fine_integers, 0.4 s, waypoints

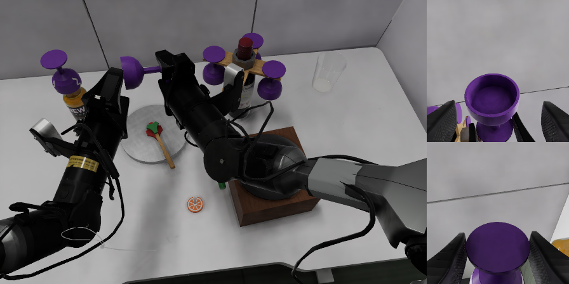R 417 43 277, 91 41 -10, -14 7 -99, 49. L 373 119 286, 95 -29 7, -11 -11 99, 69. Camera 17 1 694, 51 -5 -86, -10 -99 0
41674,4286,27663,-13965,10238,-7722,4934,37322,11949,28601,13545,8644,11210,6934

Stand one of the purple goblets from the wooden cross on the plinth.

41671,4289,27662,-13977,10228,-7734,3916,40593,11003,28217,13511,8696,11250,7016
